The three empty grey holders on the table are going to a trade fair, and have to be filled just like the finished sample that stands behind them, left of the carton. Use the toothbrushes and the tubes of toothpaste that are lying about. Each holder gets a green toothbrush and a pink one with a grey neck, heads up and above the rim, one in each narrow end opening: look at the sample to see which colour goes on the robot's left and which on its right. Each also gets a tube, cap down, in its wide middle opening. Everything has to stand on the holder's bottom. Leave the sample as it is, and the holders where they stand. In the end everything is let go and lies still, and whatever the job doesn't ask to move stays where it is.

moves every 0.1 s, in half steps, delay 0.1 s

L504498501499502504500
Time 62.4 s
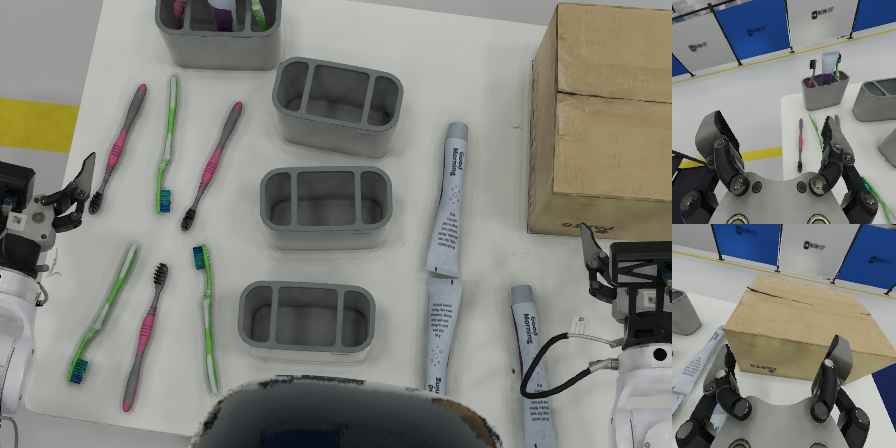C574 R583774331503512599599484499109e581755190 L424765351520509598597516479108e402748210

L509498505497504508500
L521500509496510519500
L532502514493514527500
L543508519491520537500
L549512520490528546500
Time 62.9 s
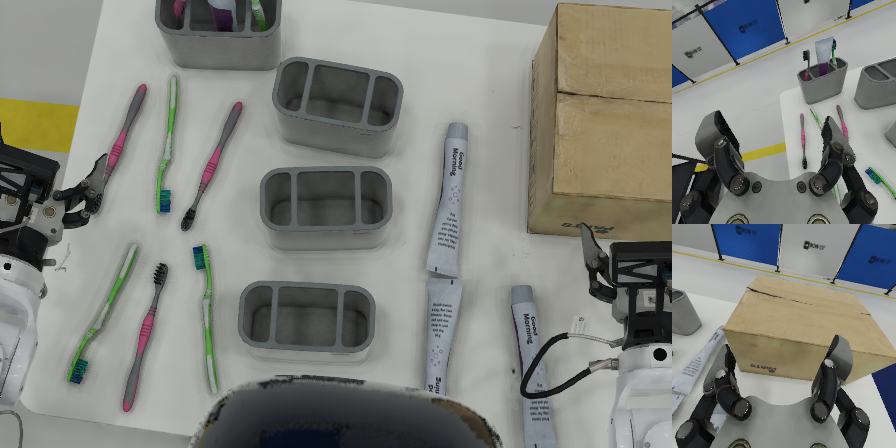C574 R583774331503512599599484499109e581755190 L430767353526520595589533469108e398746216

L549516520486534550500
L545520521484536550500
L541520519486538548500
L538522517486540546500
L532524516486542546493
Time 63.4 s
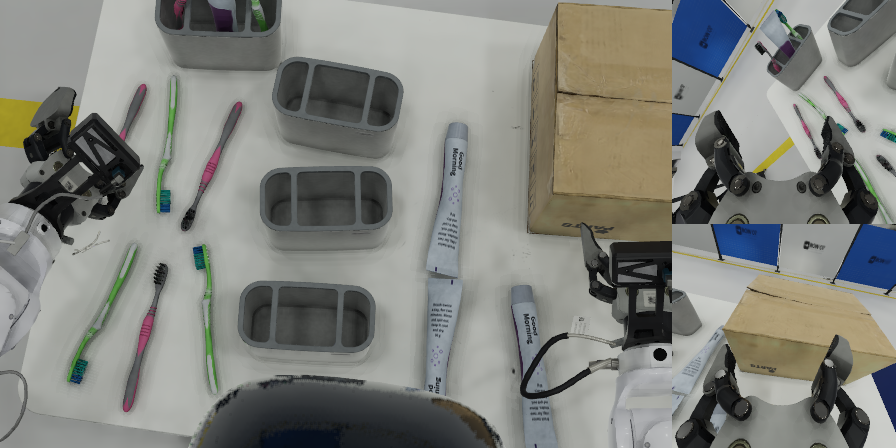C574 R583774331503512599599484499109e581755190 L443774356541548578551558437108e389739231

L530522514487544544493
L526522513489546542476
L524522511489548540480
L519524510491550537466
L517522508490550535476
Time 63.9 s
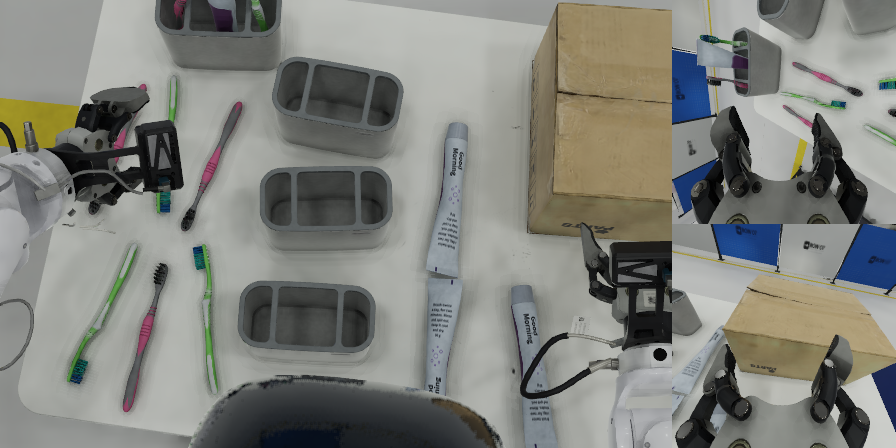C574 R583774331503512599599484499109e581755190 L450782357547572550495559420075e387730251

L513526504492550535467e506440582
L511524505496550533479e510436579
L502526502498550534481
L502526500498552534491
L503528496500554532495
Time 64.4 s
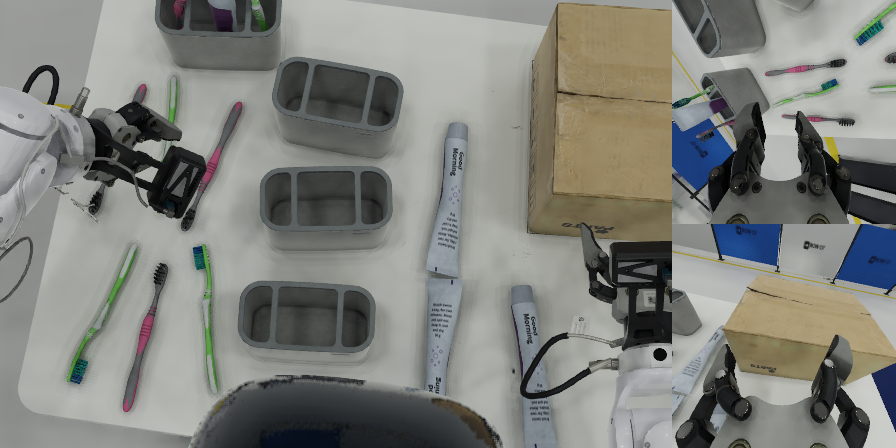C574 R583774331503512599599484499109e581755190 L453791355540588525442545432037e390718268

L501528494504554532500
L495532489506554531500
L494534485508556531500
L490538483510552531500
L489538479512550529500
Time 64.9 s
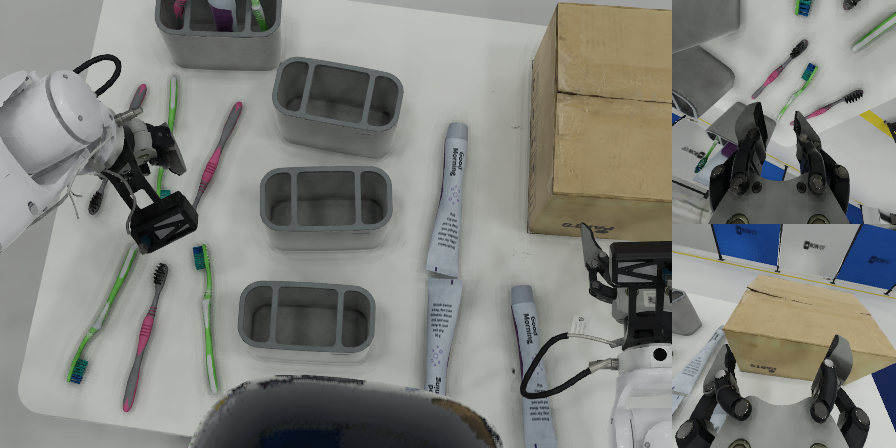C574 R583774331503512599599484499109e581755190 L451800352523596516407526473036e396711277

L487538477511540523500
L489536477508532517500e501480508
L492532483505520509500e503482510
L491524491503508506500
L498512496
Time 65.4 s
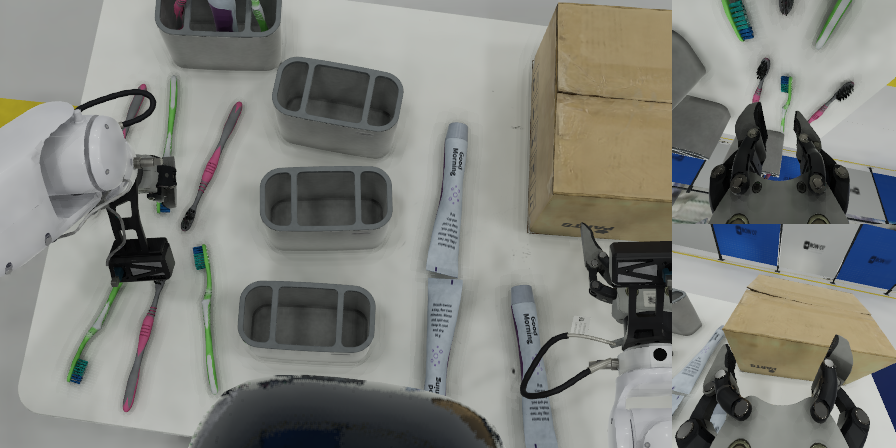C574 R583774331503512599599484499109e581755190 L448808348514597518401514498036e397708279

L502506498
hold
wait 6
L500508500
L500516498
L501530496500498500500
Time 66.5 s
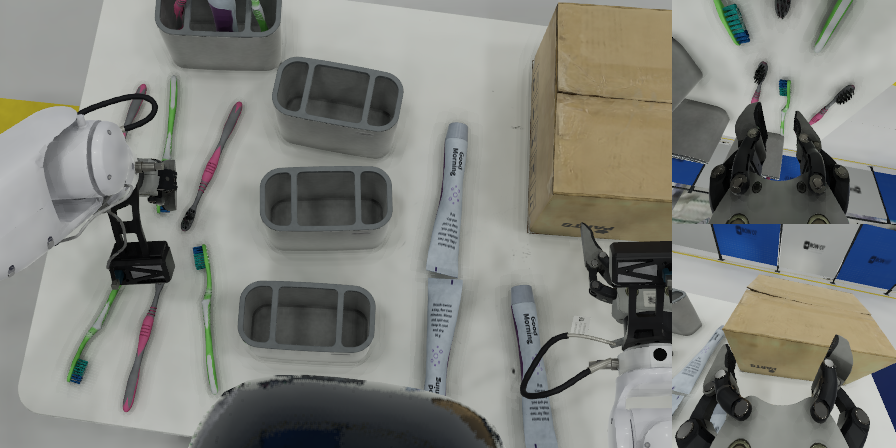C574 R583774331503512599599484499109e581755190 L448810348514597518401514498036e398709280

L501538496500496500500
L501538494e519508508
L501536496498498500500e519504510
L496526501
L498518502
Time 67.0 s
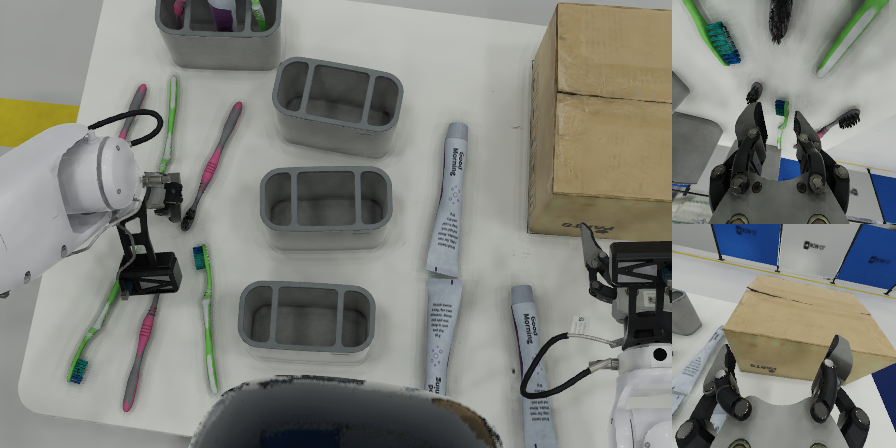C574 R583774331503512599599484499109e581755190 L449819347513597518401514496036e401712280

L500512500500498500464
L500506500500498500464
L500502500500500500478
L500500500500500500487
L500500500500500500487
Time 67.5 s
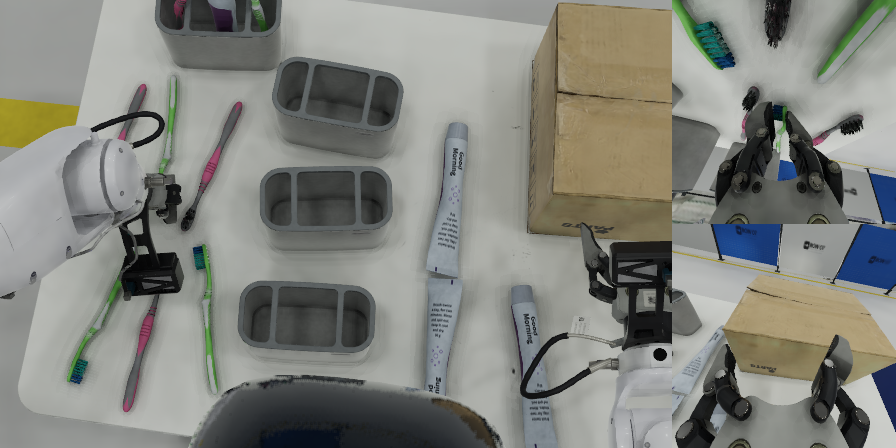C574 R583774331503512599599484499109e581755189 L448821347513597519401514496014e402712280

L500500500500500500487
R498498498 L500492498
R496494499 L499482496
R483490492499494492500 L501456492
R472488485498490486500 L502434488
R457490479497482478500 L513406478501492492490
R447492477496476472500 L523388471502482484490
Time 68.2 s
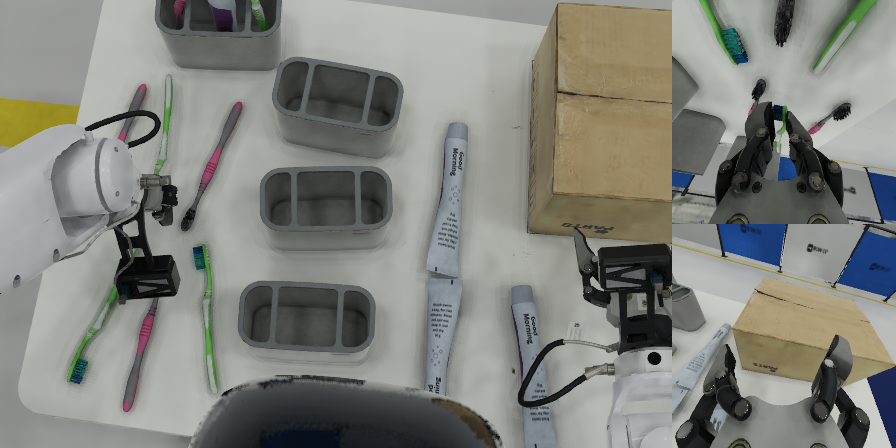C574 R577771329497512599596474506109e584753188 L449809343514597518401515493014e395708277

R441496477495468464500 L531384474502470471490
R439500480495464458500 L536388479501460462490
R441504483494462456500 L536404485500458456490
R444508487494462456500 L537416489498460454490
R449508494496462456500 L537426493494462454490
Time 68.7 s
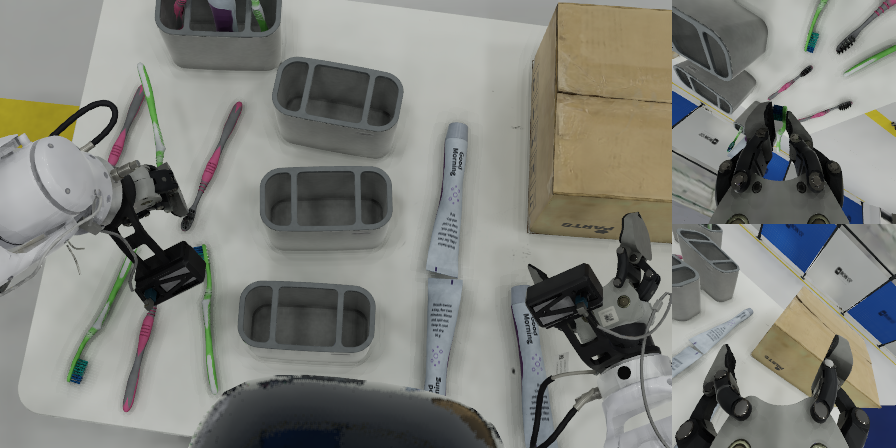C574 R562772324473523594574443535109e596746189 L459783338539588526421546460014e381703266

R451508498496460456500 L538430501492462455490
R456510502495460458490 L541436507490464453490
R460512505495460458490 L541442509488464451490
R465516508497460458480 L542446513484466452490
R467516510497460458485 L546448516484468452490
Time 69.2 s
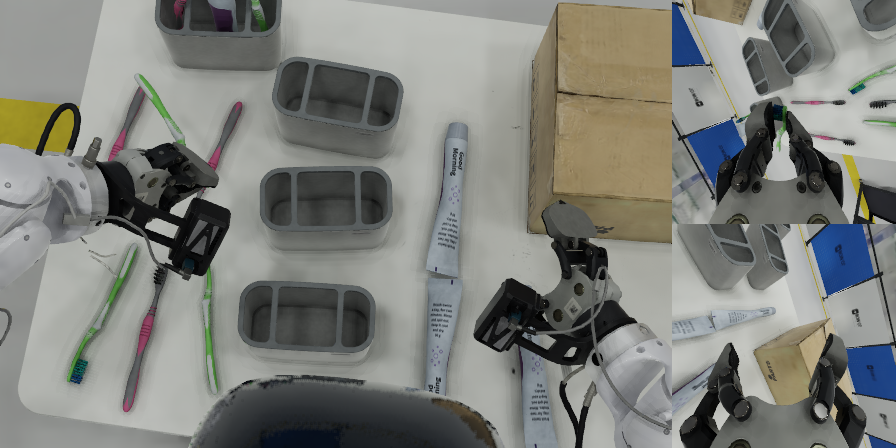C574 R550776323453542578530425559095e606741201 L470766340564569535465566433014e377706260

R469518512497460458476 L549450524482468452490
R470516516497460460483 L553454523478468452490
R472520518497460460479 L554456529476468451490
R474520521499460460487 L556458531474470453490
R474522521497460460490 L557462537472470455490
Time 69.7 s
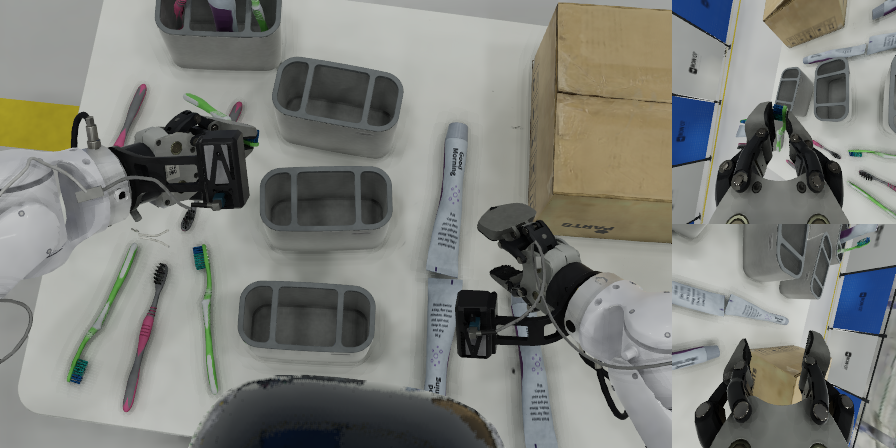C574 R542783326448564557478426563061e609737220 L484754347577545544517553417014e381713261

R473522524497460460500 L562462541470470453490
R475524527499460462500 L564466546468468456490
R477526529499458462500e488456598 L569468550466468458490
R481532529497460460500e480450599 L576470557465470460490
R484534532499460458500 L578474563463470460490
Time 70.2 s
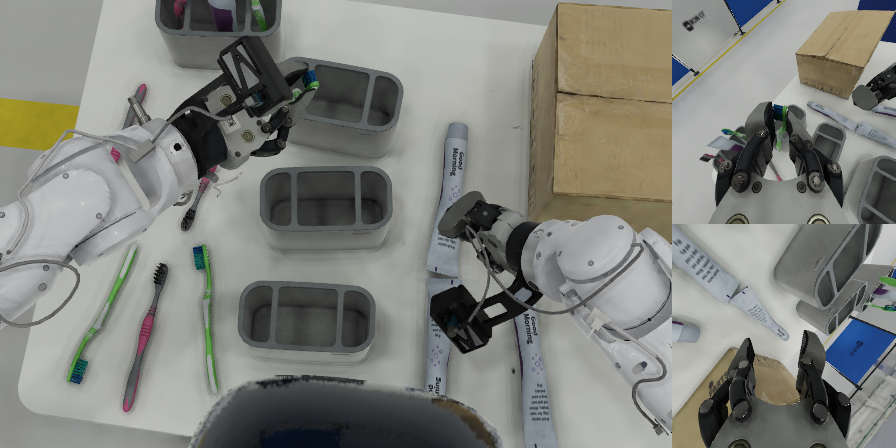C574 R537792331457583536433444548057e605730242 L500746360577530556555512418014e395723267

R484536532499462462500 L579480569470474468490e602542538
R486536532498464466500 L580486571477480477490e608532539
R492536529499472474500 L562500557486490488490
R493534527499480480500 L546510543497496494490
R498530516498490488500e474476536 L519512526
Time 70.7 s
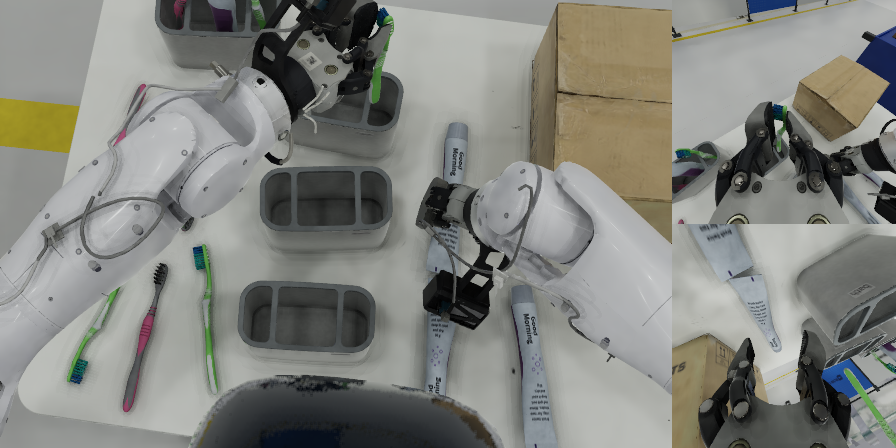C574 R534802337473593525410466526057e596722259 L516746375573527563567487427014e414730275

R497522508499496496500e485478524 L509512509
R505510507 L501504504
R502504502
L502496500
L502496500
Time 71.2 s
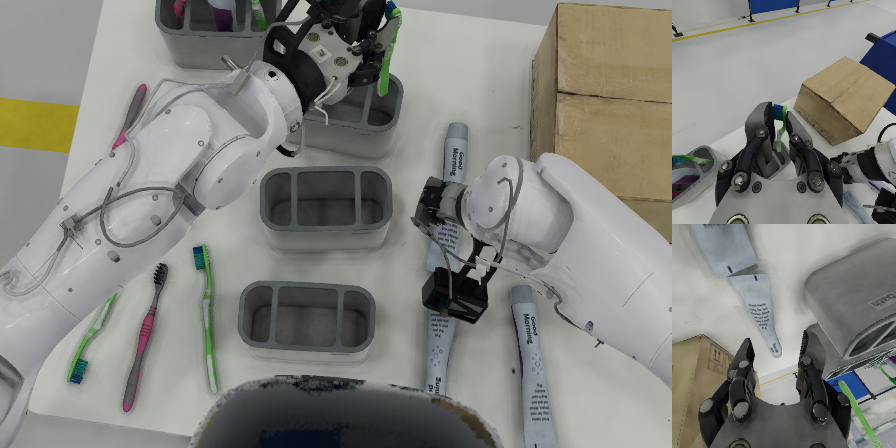C574 R534805338474593524409468525057e593720263 L517748376573527563567487427014e417730276

L502496500
L502496502
hold
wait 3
R502506498 L502506502
R501512496 L507510505
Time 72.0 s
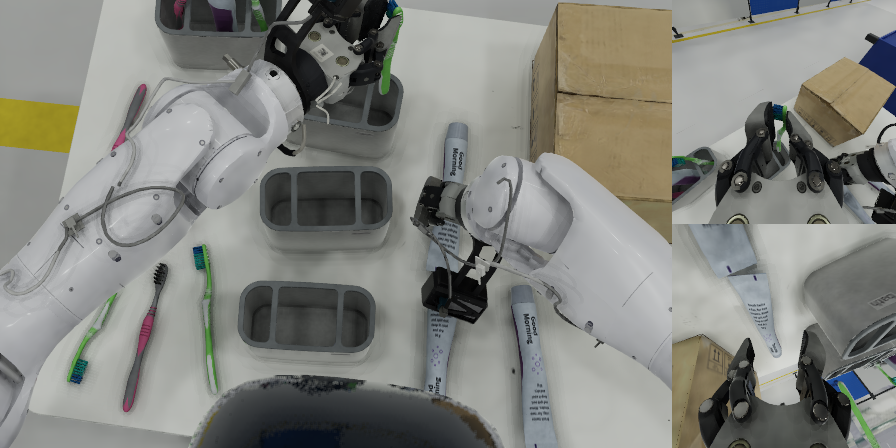C574 R533804338474593525409468524057e593720263 L518748376573527563567487427014e418731276

R503522492500498498500 L504524503
R507532489 L502534500
R505536489 L498558498
R505538491 L500578498
R503538494e490504503 L498590496
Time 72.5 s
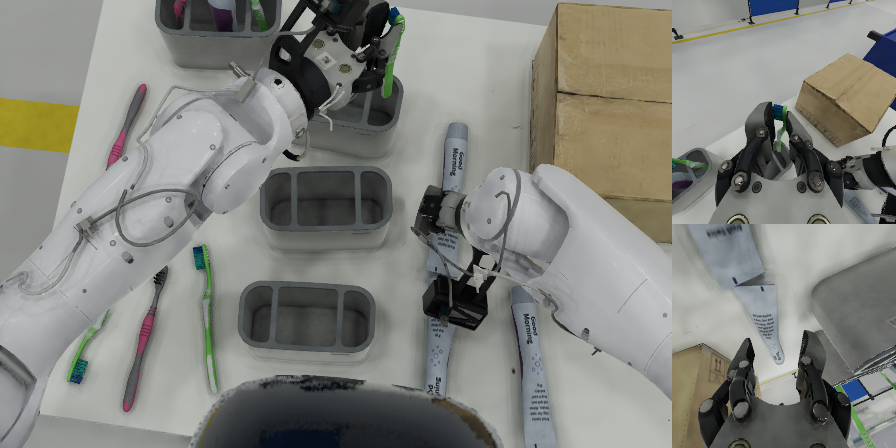C574 R534811337474593525408468523057e592722263 L518757377573526563567488427014e421732275

R503536496e491502505 L499590496
R504528499 L500580498
R502520500 L500570498
R501518496 L498550498
R501514496 L498540498
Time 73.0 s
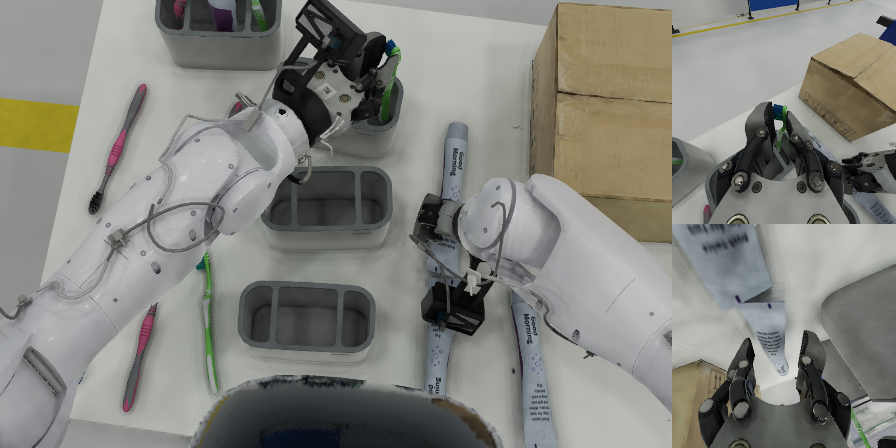C574 R534817337474593524408468524057e590723263 L518775376573527563567487427014e426735274

R502510498 L500522498500500500516
R500506498 L500514498500500500516
R500508498500500500460 L500506498500500500513
R500508498500500500460 L500504498
R502508498500500500460
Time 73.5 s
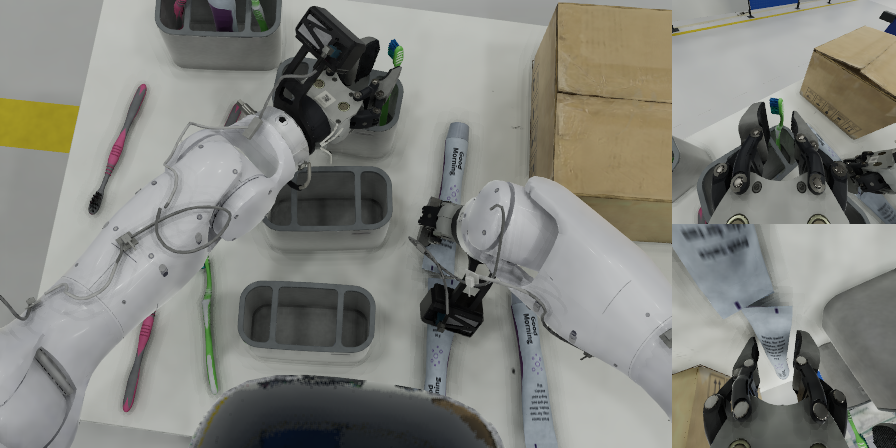C574 R534818337474593525408468523031e589724263 L518778376573526563567488427029e428736274

R502506498500500500471
R502504498500500500471
R502504498500500498471
R504504498
R502504498
R502504498
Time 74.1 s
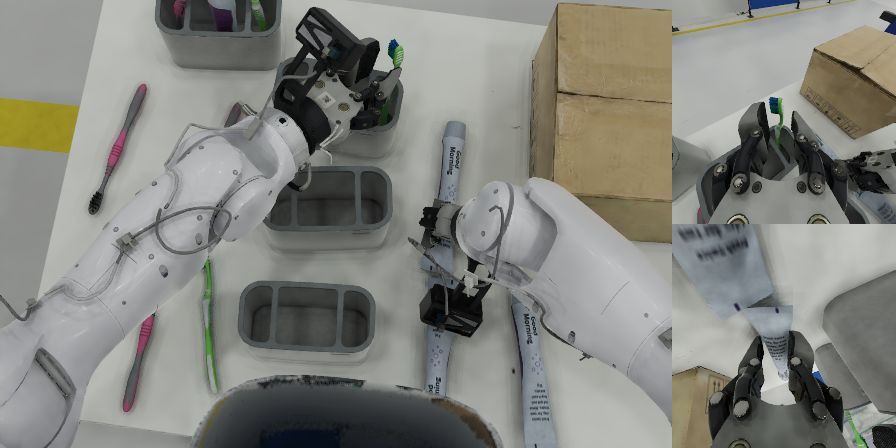C574 R534819337474593525408468523030e590723263 L518778376573526563567487427029e427736273

R502502498
R501492496 L496498499
R501482496 L493494495
R495458491 L478486485
R489434489 L465478476
R473406481502506514490 L437482464503504508500
R464390474503512522490 L419486452506510515500
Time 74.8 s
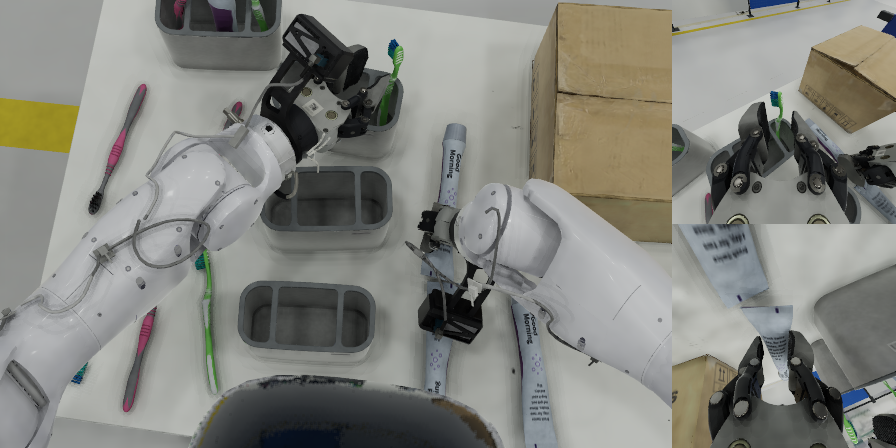C574 R531808332472593524409466526030e595722260 L512774371574528562566489426029e418735271

R462396475503524536490 L420498458512520533500
R459406477502532550490 L431508466516530546500
R469424480501534552490 L443506477518534550500
R472432483499534553490e536522437 L446504485518536550500
R472440489497536553490e527522442 L450506486516538548500
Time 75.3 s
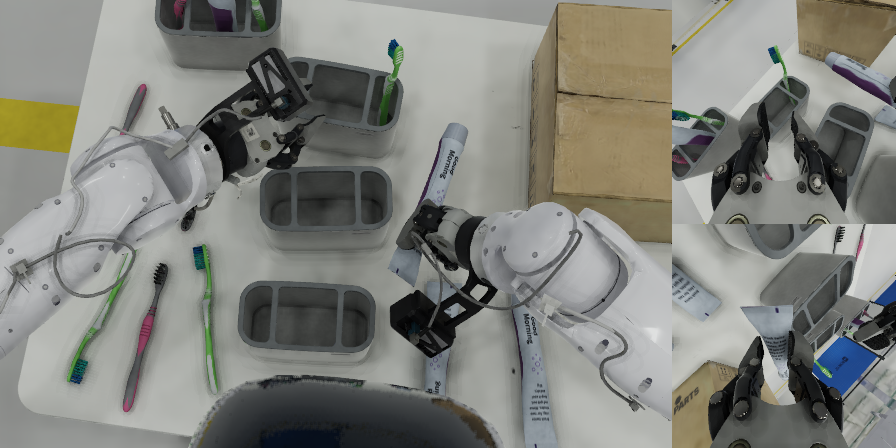C574 R521785327445575536441434547030e606725246 L495777361573550547542522412029e401727270

R477444493496536551490 L448506490516538548500
R475448497494536551490 L448508490516540546500
R476452499492534551490 L450508490514542545500e494466519
R478454503492534551490 L449510492511542543500e499466520
R480456504490536552490 L451510494511542541500
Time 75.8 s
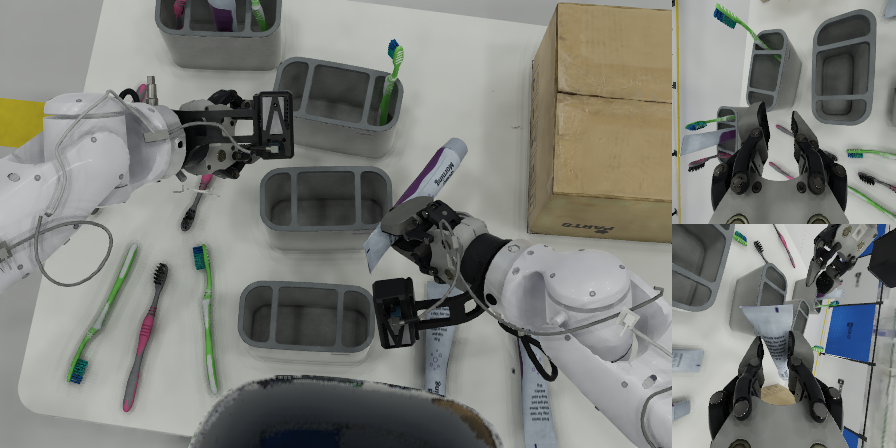C574 R515772328431548554494422562030e608733234 L483782356561574528492541409029e397716275

R479458509488536552490 L447512497513544541500
R475458511488534552490 L447512495513546539500
R474458517488536552490 L445512495511546539500
R474460521488536550490 L445512495511546537500e510438529
R475462525486536550490 L447514495512550535500e509436525
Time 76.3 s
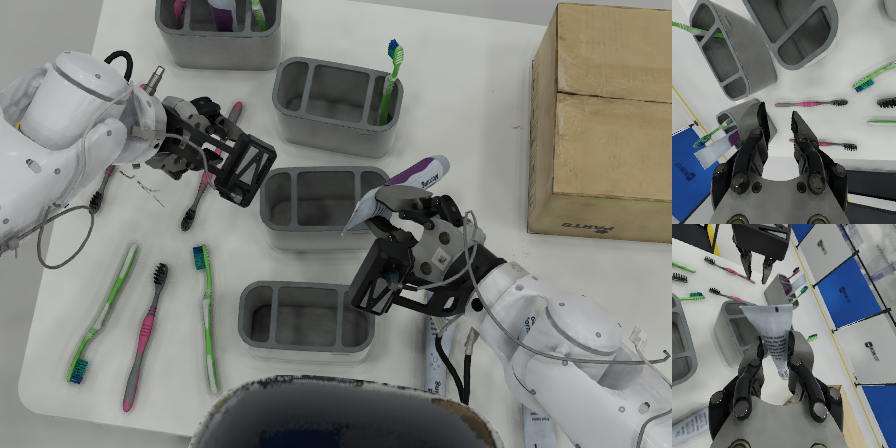C574 R511762333437523574550439562030e601743226 L470787353541590515441538429029e398706280

R477462529484538548490 L441516493514552534500
R476464537484540548490 L441516493514550530500
R475462541486540548490 L440518491516552530500
R478468551483540544490 L438520492518554528500
R479470559483542542490 L438522490517554524500
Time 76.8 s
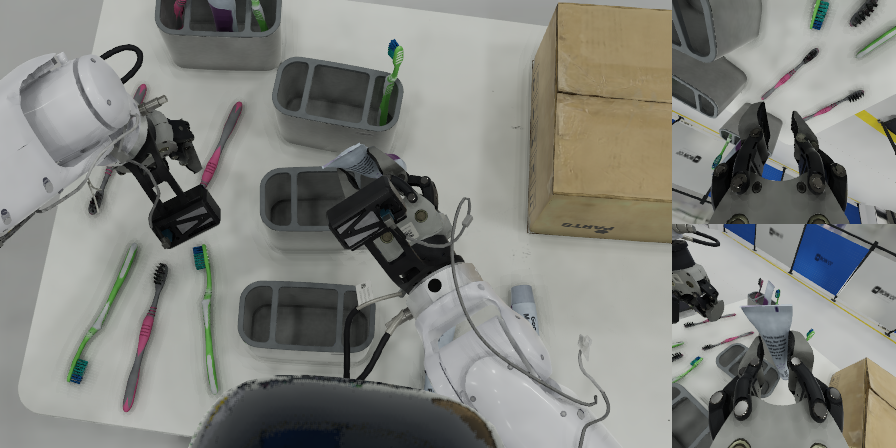C574 R507755343461514591588477541029e582754227 L455792351521597514407524473029e398695283

R481470575485544540490e371526534 L432524488521552522500
R481472587485546538490e361510548 L430528487523552519500
R484482599488538532490 L426532485524548517500
R485490603493526521490 L426534487524544513500
R495502585497514510490 L432536484517530508500
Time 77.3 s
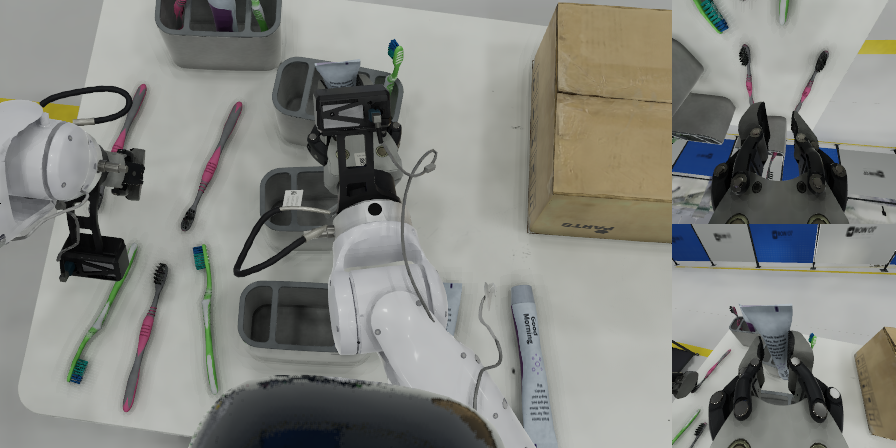C574 R503753365491520598599508508029e556756236 L437800348514595528403507524029e392692279

R496506567 L436538488511518505500
R501510538 L458534489504508503500
R502504518 L473526495e509494509
R499498508 L490512499e511490511
R501494506 L493500505
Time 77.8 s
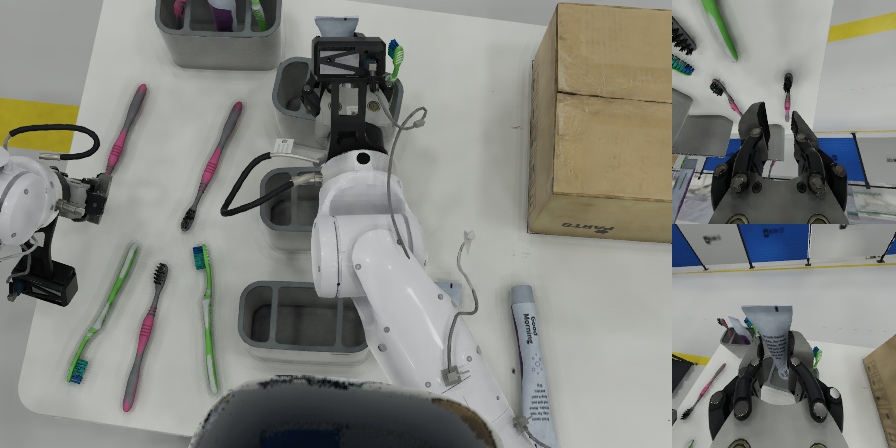C574 R503756373492520598599509506029e549752244 L428808346514594531405504532029e388692277

R501488504 L499496506
R501488504 L499498504
R501488504 L499498504
R500490502 L499498504
R498494500
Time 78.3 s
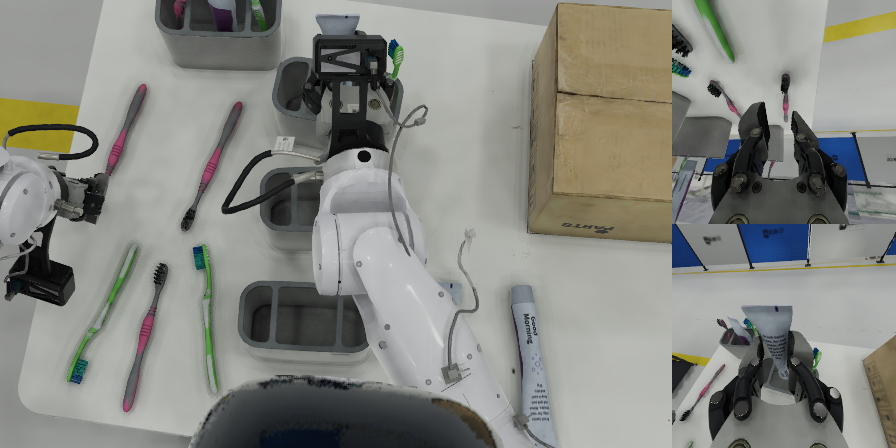C574 R503755373492519598599510506029e549752244 L428807346514594531405504531029e389692277

hold
hold
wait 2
R497516504 L500506500
R493530507502500500490 L500514500
R496562502 L498526498
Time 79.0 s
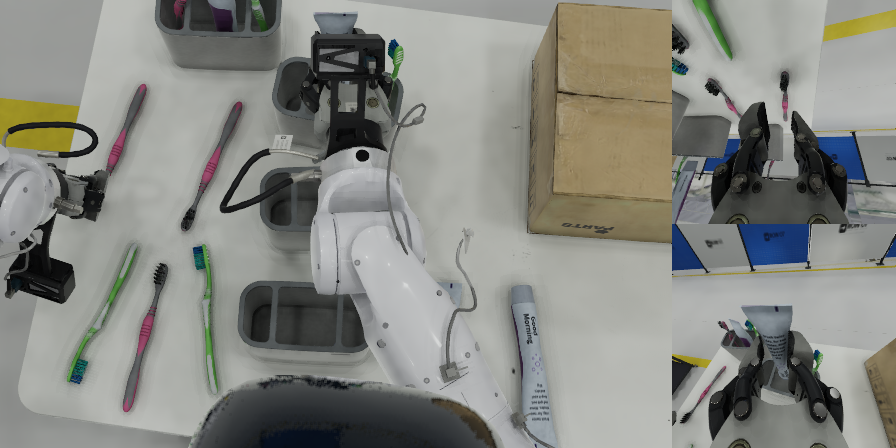C574 R502757374492518598599510506029e548752244 L428808347514594532405503531029e390692278

R502580498500502502490 L498536496500498500500
R503594494 L498540496e522512515
R501596494498500500490 L497540494e524512517
R501582496 L496534497
R503574496 L496530499
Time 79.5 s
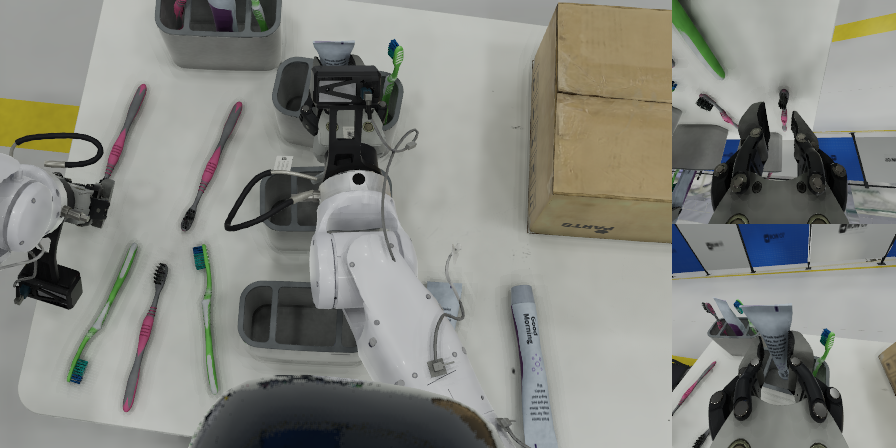C574 R502776374492516598599511506029e545752243 L428816347514594533405503531029e394696280

R502554498 L499524496
R500538500 L499518496
R500520500500500500518 L500510498498500500471
R500512500500500500518 L500506498498500500471
R500506500500500500515 L500502498500498500483
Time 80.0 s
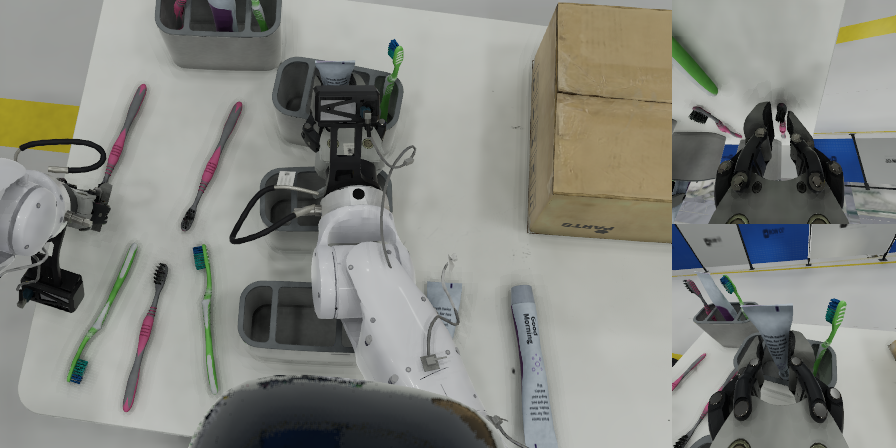C574 R502783374492516598599510506043e543751244 L427820347513594532405503531010e396698281

R500506498 L502502498500498498491
R502506498e509500505 L501502496500500498491
R502506498e509500505 L499502496500500500491e504496503
R502504500 Le505494505
R502504500
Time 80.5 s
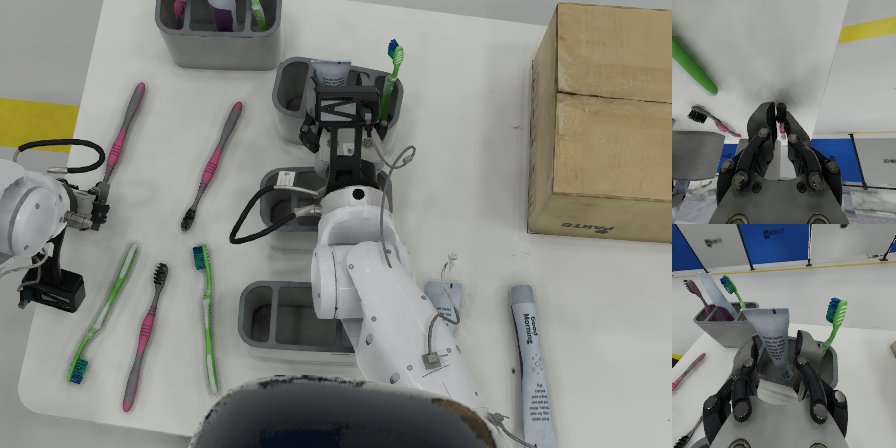C574 R502784374492516598599511506046e544751245 L427820347514594532405504530009e396698281

R502504500
hold
hold
R501500496 L500490500
R501498492 L500480500
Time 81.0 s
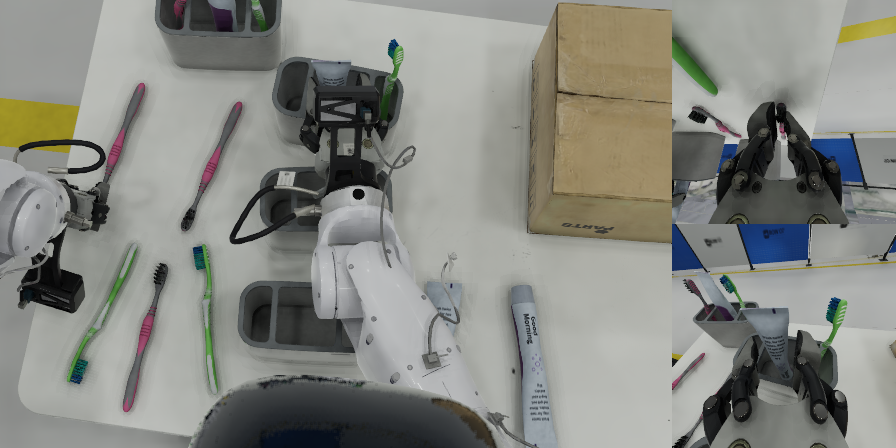C574 R502784374492516598599511506046e544752243 L428820346514594532405504530009e395696281

R497486478 L501452506
R495478464 L501430510
R489456445 L512402519499490490492
R485442429 L519386524493480479492
R478438422494480513500 L524392531490466467492
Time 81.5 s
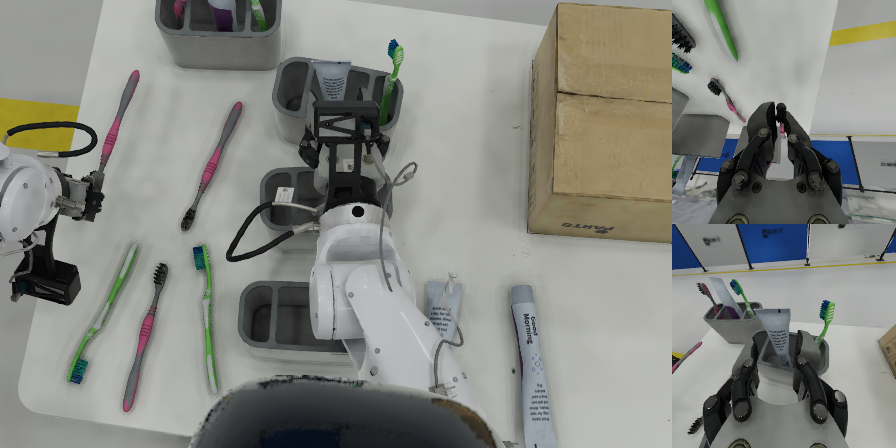C574 R501775364493516598599510505046e551756236 L430802347518594528403511523009e390689278

R476442422487462522500 L526404533489458461492
R494452434483454524500 L524422527487456459492
R499464446479450525500 L524430527485454460492
R511474456478450521500 L522440527483454460492
R513480460478448519500 L523446525483456460492
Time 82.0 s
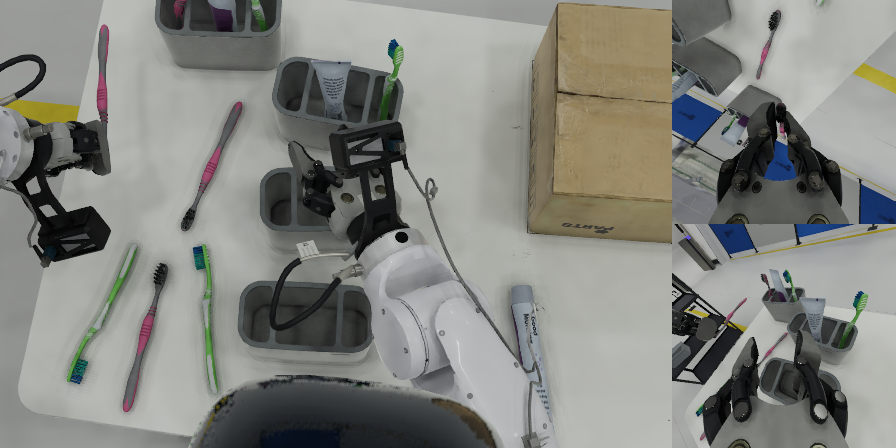C574 R496766347448527581583536542046e567758229 L438782353541587527414547480009e384685273

R518484464475448513500 L521452524483456460492
R522490467475448507500 L523454523481456460492
R526498466474448499500 L525456523481454462492
R530506466473450491500 L527458525481454462492
R536512463471456479507 L531460520481458460492e488524485
